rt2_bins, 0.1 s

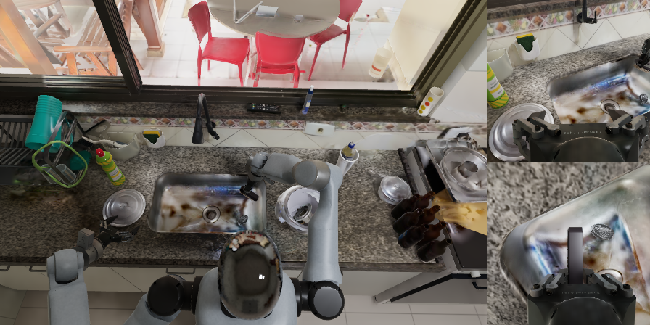R 551 -4 167, 6 21 -98, -91 42 4, 24. L 301 461 373, 76 -30 -58, -38 -92 -3, 102. Camera -157 19 1479, 56 -1 -83, 1 -100 2

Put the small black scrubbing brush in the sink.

0 129 131 117 129 127 128 254 128 128 128 128 128 128 0
